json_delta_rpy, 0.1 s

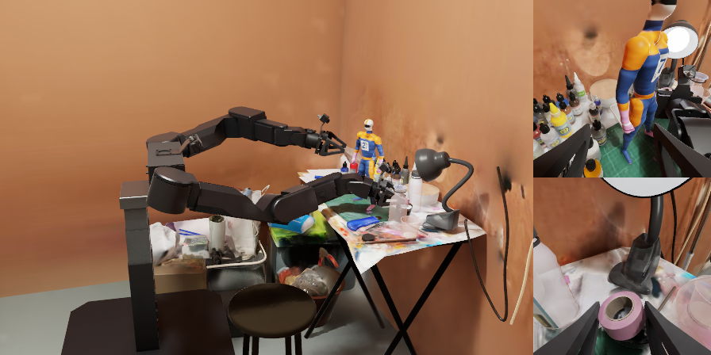R 886 -155 76, 85 -47 -22, -49 -87 -1, 43. L 745 65 201, 89 -41 -20, -42 -91 0, 61. Base. Camera 88 -1721 771, 19 92 -34, 98 -21 0

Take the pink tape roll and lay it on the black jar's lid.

{"right": {"position": {"x": -0.1, "y": -2.0, "z": -4.3}, "rotation": {"roll": -0.1, "pitch": 0.7, "yaw": -0.2}, "grip": 0.58}, "left": {"grip": 0.62}}
